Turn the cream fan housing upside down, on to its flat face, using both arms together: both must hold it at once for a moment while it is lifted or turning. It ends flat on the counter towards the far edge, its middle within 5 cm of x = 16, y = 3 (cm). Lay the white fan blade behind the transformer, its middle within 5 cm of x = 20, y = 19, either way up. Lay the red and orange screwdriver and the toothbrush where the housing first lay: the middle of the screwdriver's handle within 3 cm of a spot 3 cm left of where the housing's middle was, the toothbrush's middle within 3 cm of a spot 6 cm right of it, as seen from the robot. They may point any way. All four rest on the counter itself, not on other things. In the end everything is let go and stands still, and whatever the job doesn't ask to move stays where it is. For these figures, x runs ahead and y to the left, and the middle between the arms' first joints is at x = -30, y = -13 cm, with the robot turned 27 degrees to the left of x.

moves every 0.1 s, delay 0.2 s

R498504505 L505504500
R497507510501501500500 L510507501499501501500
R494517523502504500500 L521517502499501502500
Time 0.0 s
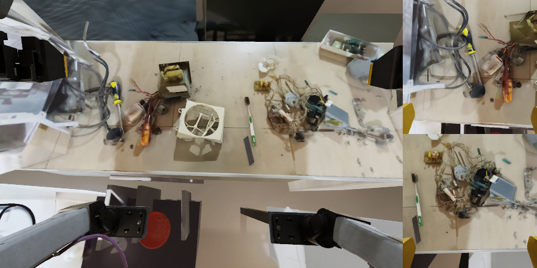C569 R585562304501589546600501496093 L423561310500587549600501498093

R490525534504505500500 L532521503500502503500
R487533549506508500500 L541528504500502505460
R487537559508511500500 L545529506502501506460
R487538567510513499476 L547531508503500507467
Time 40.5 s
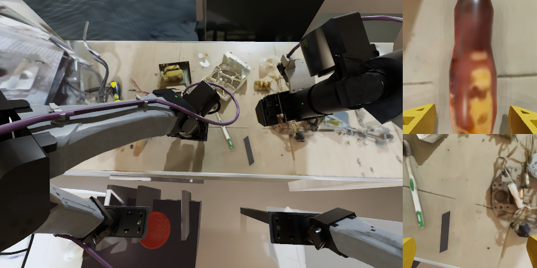C569 R548597307492593535597500523092 L489634307503597524599500488056

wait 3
L500497499
L500493499
L498482499
L497471499
L492454501501501499500
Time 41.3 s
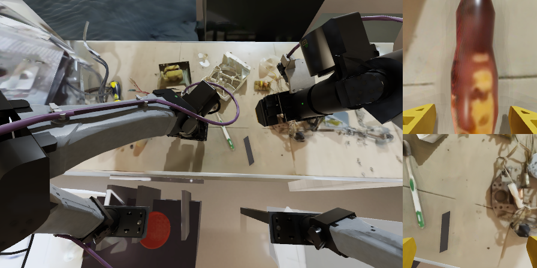C569 R548597307492593535597500523092 L489634307503597524599500488056

L487438503503502498500
L474429504505503497500
L464429502505504498500
L452438500504505499500
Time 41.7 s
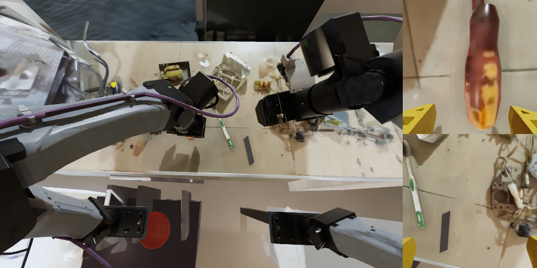C569 R548597307492593535597500523092 L486622309503596526599500487056

L446446498504506500500
L443453497503507499536
L443458495503508498536
L450467493502509497520
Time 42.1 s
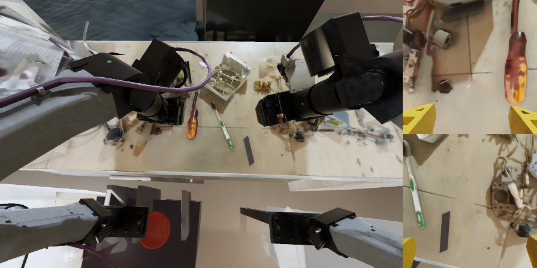C569 R548597307492593535597500523092 L468606311502595532599502488073

L459474492501510497500
L474482491500511497500
L485486491500510497500
L497488491501509496500
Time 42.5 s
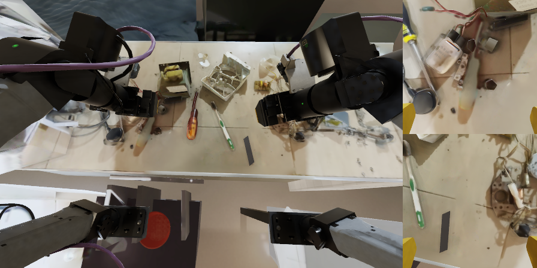C569 R548597307492593535597500523092 L450599312502594535599503487092

L504488492501507495500
L507488493502506495500
L506490493501504495500
L506490494502503495500
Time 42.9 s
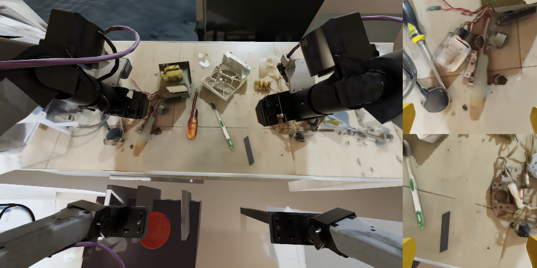C569 R548597307492593535597500523092 L448598312503594534598503482092

L506489494502502495500
L505491495501502496500
L503494497
L502498499
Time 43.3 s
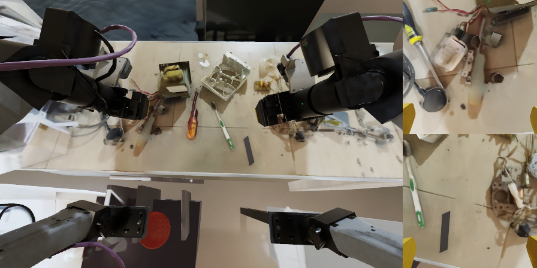C569 R548597307492593535597500523092 L449596311506593535598501480092

L501498501
L501497502
L500497503
L500497503
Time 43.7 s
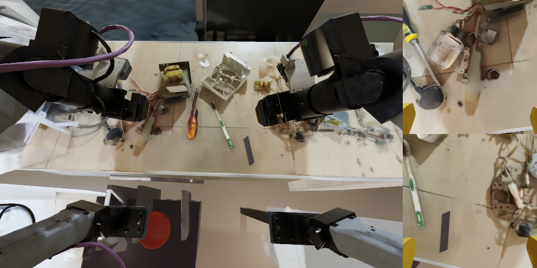C569 R548597307492593535597500523092 L449596310508594534598499479092

L500498502
hold
hold
hold
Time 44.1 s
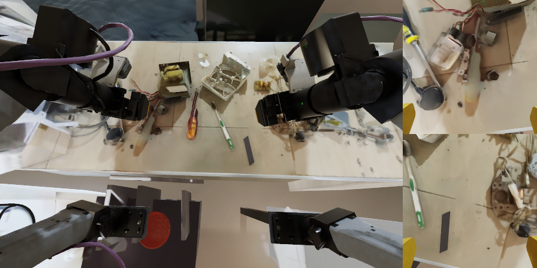C569 R548597307492593535597500523092 L449596310508593535598499479092

hold
hold
hold
hold
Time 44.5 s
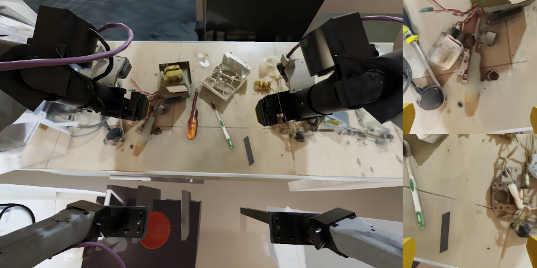C569 R548597307491593535597500523092 L449596310508593535598499479092

hold
hold
hold
hold
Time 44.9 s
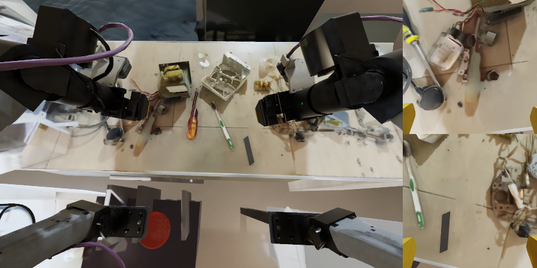C569 R548597307491593535597500523092 L449596310508593535598499479092

hold
hold
hold
hold
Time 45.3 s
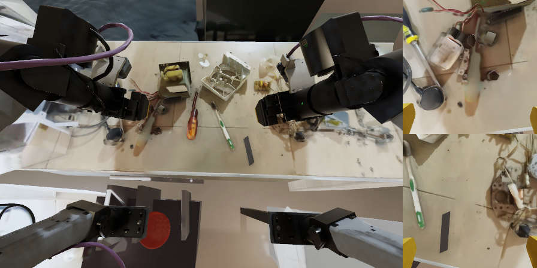C569 R548597307491593535597500523092 L449596310508593535598499479092

done
